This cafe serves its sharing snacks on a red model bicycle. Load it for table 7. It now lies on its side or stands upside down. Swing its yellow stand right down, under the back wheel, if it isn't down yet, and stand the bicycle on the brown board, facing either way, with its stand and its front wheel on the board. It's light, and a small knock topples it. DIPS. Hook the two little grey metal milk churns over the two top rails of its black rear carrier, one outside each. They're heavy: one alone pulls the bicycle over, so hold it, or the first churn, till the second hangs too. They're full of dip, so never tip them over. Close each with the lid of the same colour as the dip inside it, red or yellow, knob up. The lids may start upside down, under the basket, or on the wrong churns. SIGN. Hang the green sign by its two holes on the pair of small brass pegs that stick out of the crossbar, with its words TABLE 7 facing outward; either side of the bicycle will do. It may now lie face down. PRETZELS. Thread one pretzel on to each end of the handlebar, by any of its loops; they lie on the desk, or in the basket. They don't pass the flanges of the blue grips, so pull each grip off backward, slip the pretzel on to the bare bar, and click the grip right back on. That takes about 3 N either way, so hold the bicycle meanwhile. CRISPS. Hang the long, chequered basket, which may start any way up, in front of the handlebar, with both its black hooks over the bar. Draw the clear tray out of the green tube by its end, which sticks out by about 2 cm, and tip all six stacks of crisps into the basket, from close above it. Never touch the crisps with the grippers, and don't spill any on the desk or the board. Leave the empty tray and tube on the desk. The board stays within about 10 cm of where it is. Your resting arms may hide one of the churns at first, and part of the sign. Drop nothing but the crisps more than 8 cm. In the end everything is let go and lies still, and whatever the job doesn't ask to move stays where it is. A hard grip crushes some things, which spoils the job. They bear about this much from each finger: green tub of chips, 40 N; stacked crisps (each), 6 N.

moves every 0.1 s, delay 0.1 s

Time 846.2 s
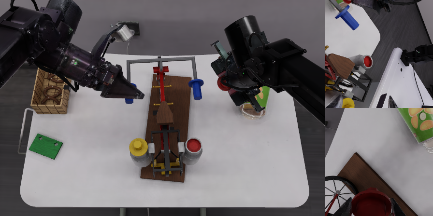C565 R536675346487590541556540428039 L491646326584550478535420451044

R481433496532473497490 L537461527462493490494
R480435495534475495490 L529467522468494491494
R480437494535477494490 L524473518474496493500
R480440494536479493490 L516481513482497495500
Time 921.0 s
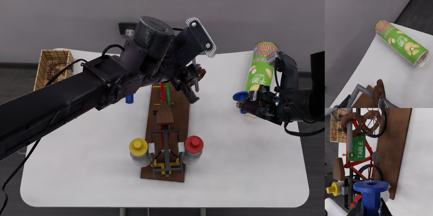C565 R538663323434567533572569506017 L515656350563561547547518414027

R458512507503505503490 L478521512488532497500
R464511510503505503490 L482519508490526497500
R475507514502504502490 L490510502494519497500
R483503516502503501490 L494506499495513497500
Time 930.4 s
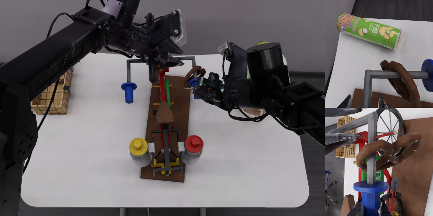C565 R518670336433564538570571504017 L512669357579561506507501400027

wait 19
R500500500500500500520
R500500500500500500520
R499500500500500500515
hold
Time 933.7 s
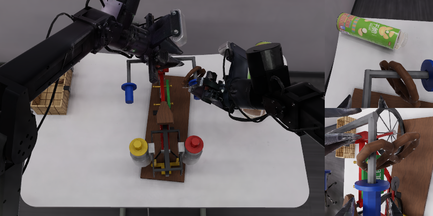C565 R519669336433564539570571504035 L511668357579562506507501400027

R518482484501500495500 L472481498499501502500
R505483478506503482500 L463481496498501508500
R492484475511506471500 L456482495498501514500
R471486482514507468500 L456496494499501517500
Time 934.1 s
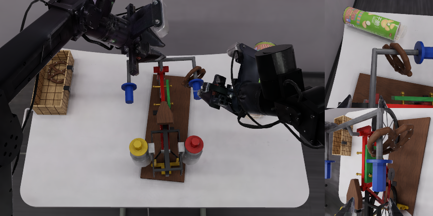C565 R521661329443570544579561506035 L499661357574567507508501400027

R461488493516510470500 L460509494498501517500
R451491500519511474505 L473513495498501512500
R448493502521511477505 L482511497498501508500
R454502506523510481500 L491508498499501504500
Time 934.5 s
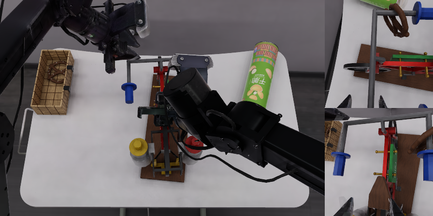C565 R501656324472573562596527512038 L487661356562578506508502400027

R462510508524509483500 L496505499
R473514510521508488500 L498504499
R480513510519507492500 L499504499
R489507509514505495500 L499504499
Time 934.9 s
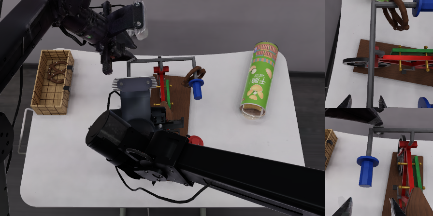C565 R485663325490558581599505509039 L485662356560580506507502400027

R493503507510503497500 L499503500
R499498506506503498500 L499503500
R502498504504502498500 L499502500
R503498503502502498500 L499503500
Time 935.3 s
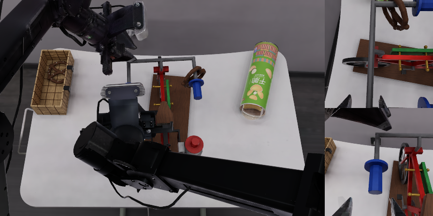C565 R482665326493551586600502507039 L485662356560580506507501400027

R503497502502502499500 L499503500
R503498502502502499500 L499503499
R503498502502502498500 L499503499
R503498502502502498500 L499503500
R503498502502501498500 L499503500
R504499502 L499503499
R504499502 L499503499
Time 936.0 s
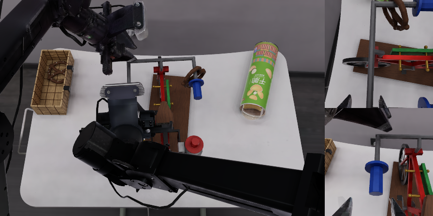C565 R482665326493550586600502507039 L485662356560580506507502400027

R503499502 L499503500
R503498502 L499503500
R503498502 L499503499
R503498502 L499503499
R503498502 L499503500
R503498502 L499503500
R503498502 L499503499
R502499501 L499503499
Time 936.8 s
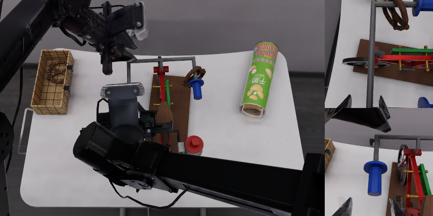C565 R482665327494550587600501507039 L485662356560580506507502400027

L499503500
L499503500
L499503500
L499503499
L499503500
L499502500
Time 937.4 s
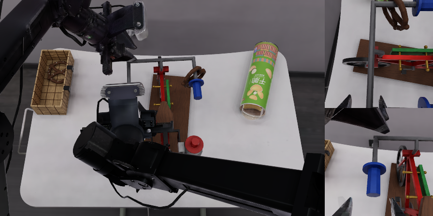C565 R483665327494549587600500506039 L485662356560580506507502400027

L499502499
L499503499
L499503499
L499503499
L499503499
L499503499
L499503499
L499502500
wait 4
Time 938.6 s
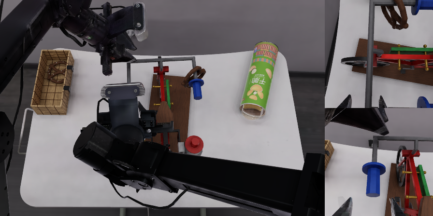C565 R483665327495549587600500506039 L485663356560580505507501400027

hold
hold
R500503506 L503505500
R500506511 L507509500
R499510517 L510515501
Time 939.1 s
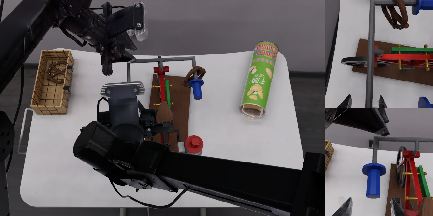C565 R483665328495548587600500506039 L486663356560580505507501400027

R497513519 L514518501
R495512515 L512515502
R494507511 L509510502
R494502505 L504504502
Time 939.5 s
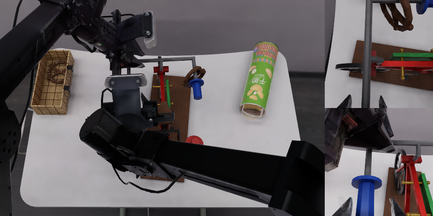C565 R484669335497549587600499505039 L490669356560580504506501400027

R495500502 L502502501
R496500500
R496501499
R496501499
R496501499
R496501499
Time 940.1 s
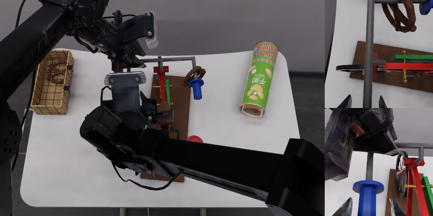C565 R483669336496548587600499505039 L490670356560580505506501400027

R496501499
R497500500
hold
hold
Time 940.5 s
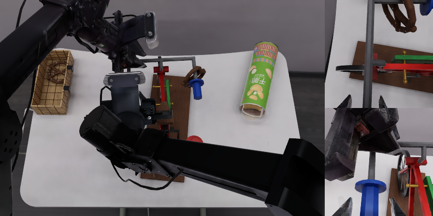C565 R483670335495549587600500506039 L490670356560580505507501400027

hold
hold
R500500500500500500461 L500500500500500500473
R500500500500500500461 L500500500500500500473
R500500500500500500476 L500500500500500500487
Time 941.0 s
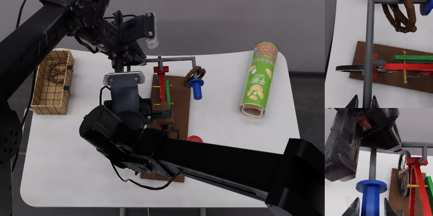C565 R482670335495549587600500506021 L490670356560580505507501400011

R500500500500500500485 L499500501500499500493
R500500500500500500485 L499500501500499500493
R500500500500500500485 L500500501500499500493
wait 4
R500500498
R500500496
R500500493
R500500491
R501500486
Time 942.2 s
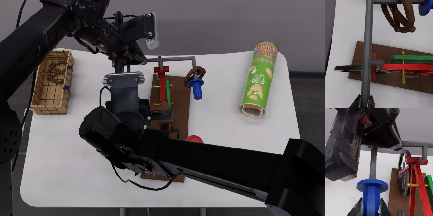C565 R482670335495549587600500506017 L490670356560580505507501400008

R501500483
R501500481
R501501480
R502500483
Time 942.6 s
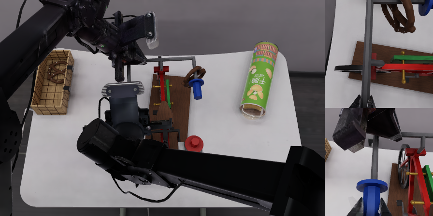C565 R482670329494549587600500507017 L490670356560580505507501400008

R505498489
R505497495 L500500501500500500521
R505498498 L500500501500500500521
R505498499 L500499499501502500515
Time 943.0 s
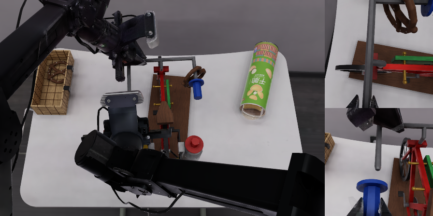C565 R482670325493550586600500508017 L490670357559580506509501400019

R505498500 L500499497
R504497500 L500499496500503499500
R504497500 L500499496500503499500
R504497500 L501499496500503499500
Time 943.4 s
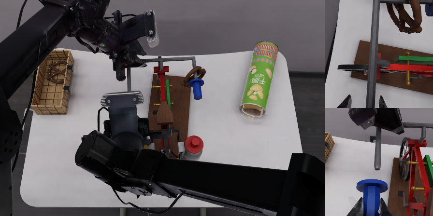C565 R482670325493550586600500508017 L490670357559580506510501400027

R504497500 L501498496500503499500
R504498500 L500498496500503499500
R503498500 L500498496500503499500
R502499499 L500497496500503499500
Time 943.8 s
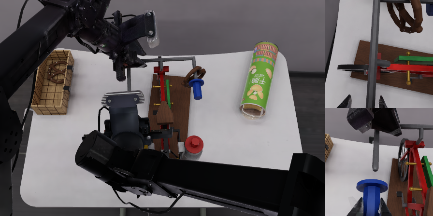C565 R482670325494549587600500507017 L490671357559580507510501400027

L500497496500503499500
L500497496500503499500
L500497496500503499500
L500497496500503499500
L501497496499503499500
L501497497
L501498498
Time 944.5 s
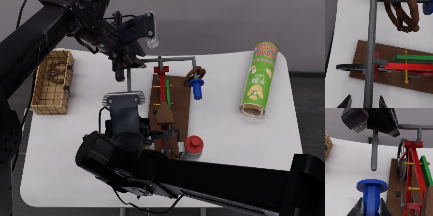C565 R483670325495549587600500506017 L490670357559580505508501400027

hold
hold
hold
hold
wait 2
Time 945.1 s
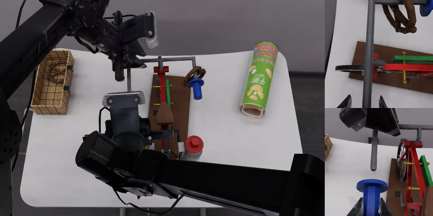C565 R483670325495549587600500506017 L490670356560580505507500400027

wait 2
R505496498 L496495500
R510491495 L492490500
R525483487 L485482500500500501500
R537479481 L481476499501500502500
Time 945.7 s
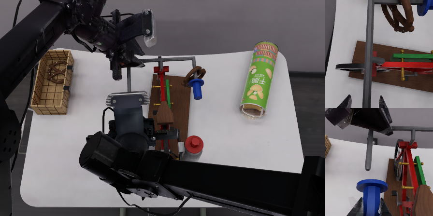C565 R486667323495549587600500507017 L489668356560580504507500400027

R549480475 L470472503501501509509
R554484472 L461471508501502516509
R552490473 L448495511499502520511
R548494475 L438520510496501521507
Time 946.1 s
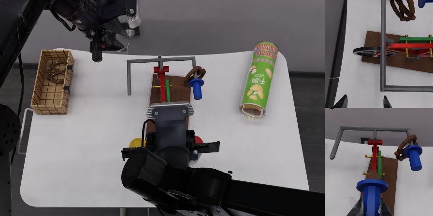C565 R505659314494549587600501507017 L478656360552585506506504400037

R538502480 L436534513497501520509
R531507484 L439535515499502518506
R519508490 L444537516500503516508
R512506494 L446539516500503515506
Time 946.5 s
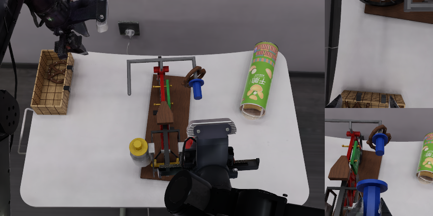C565 R520659306494548587600501507017 L455668365532595503504501400047

R505504498 L450543516500502515506
R502502499 L452547515501502516500
L462546513501502515500
L470543512501502514500
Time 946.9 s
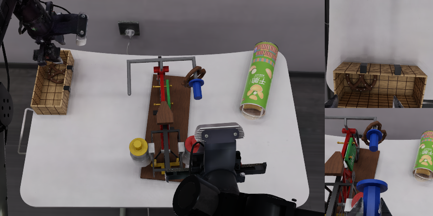C565 R522659305494549587600501506017 L436684370515599501502501400054

L477536509501502512500
L481530506500501510500
L486519505501501508500
L489512503500500506500
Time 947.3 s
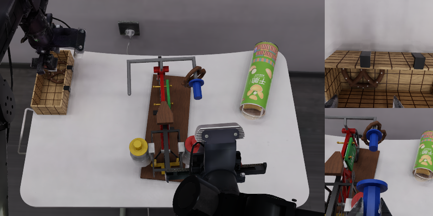C565 R522659305494549587600501506017 L430698373504600501500501400054

L493506501500500504500
L495503500
L496501500
L496500499
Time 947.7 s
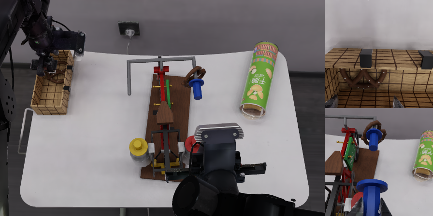C565 R522660305494549587600500506017 L428700374501600501500501400054

L496500499
L496500499
L496500499
L496500499
L496500499
L496500499
L496500499
L496500500
L496499500
L497499499
L497500499
L497500499
L497500499
L498500499
L498500499
L498499500
L498499500
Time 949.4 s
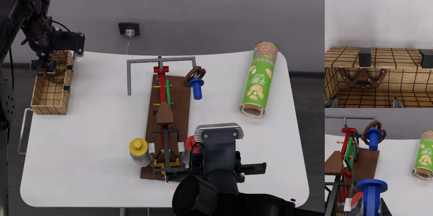C565 R522660305494549587600500506017 L428700374501600501500501400054

L498499500
L498500499
L498500499
L498500499
L498505499
L498510499
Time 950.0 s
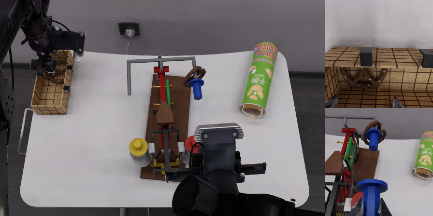C565 R522660305494549587600500506017 L428700374501600501500501400054

L498516499
L498520500
L498522500
L498522500
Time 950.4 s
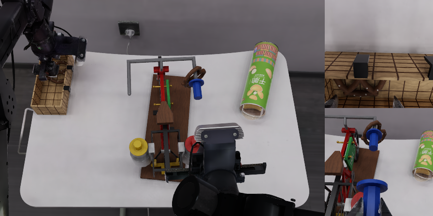C565 R522660305494549587600500506017 L428706373501600501500501400054

L498522500
L498522500
L498517500
L498512500
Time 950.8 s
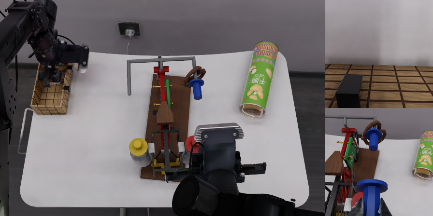C565 R522660305494549587600500506017 L428714373501600501500501400054

L498506500
L498503500
L498501499
L498501499
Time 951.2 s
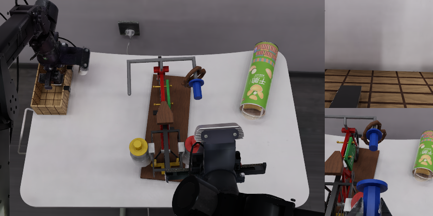C565 R522660305494549587600500506017 L428716373501600501500501400054

L498501499
L498501499
L498501499
L498501499
L498501499
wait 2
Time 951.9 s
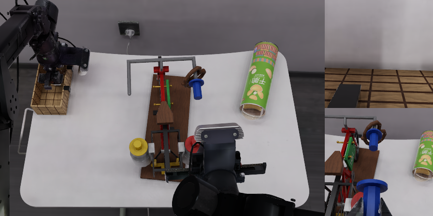C565 R522660305494549587600500506017 L427716373500600501500501400054

hold
L500501499500501500460
L500501499500501500460
L500500500500501500460
L500500500500500500460
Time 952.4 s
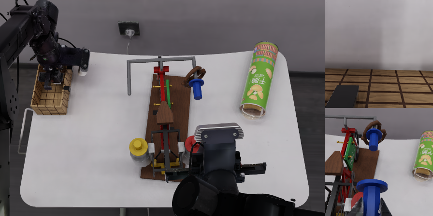C565 R522660305494549587600500506017 L427716373499600501499501400044

L500500500500500500460
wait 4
L500493500
L500485500
L500472500
L500462500
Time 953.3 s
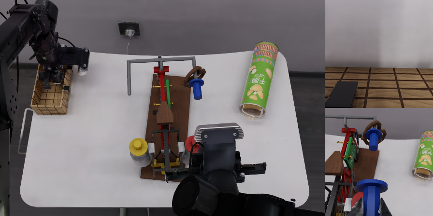C565 R522660305494549587600500506017 L427714373499600500499500400044

L500456501
L501456500502498499490
L507458492503490492490
L514458487506482485490
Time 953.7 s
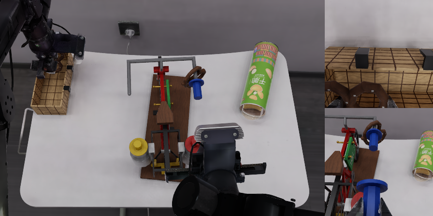C565 R522660305494549587600500506017 L428700372500600501501501400044

L521459485509474478490
L526461487512470475490
L532462484512468473490
L536462482513468473490
